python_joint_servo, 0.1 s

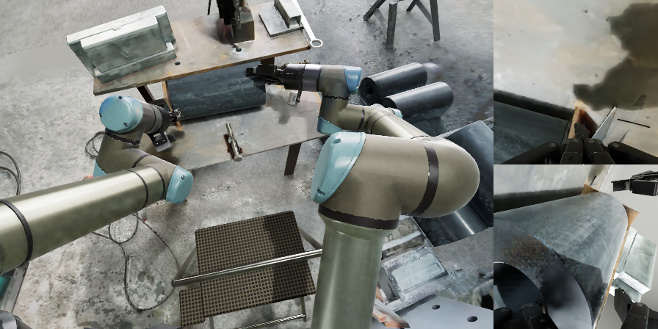R joints 85 -28 67 -171 -14 10, 827 17 136, 24 96 -17, -50 27 82, 70. L joints 70 -65 117 -172 -76 -44, 666 271 76, 54 6 -84, -41 89 -20, 0. Camera 206 -56 730, 44 9 -89, 9 -99 -5
right.servo_j([1.485, -0.482, 1.166, -2.987, -0.240, 0.167])
right.gripper.move(0.070)
left.servo_j([1.224, -1.143, 2.036, -2.999, -1.335, -0.761])
left.gripper.move(0.000)

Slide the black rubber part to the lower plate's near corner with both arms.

right.servo_j([1.485, -0.486, 1.180, -2.996, -0.237, 0.163])
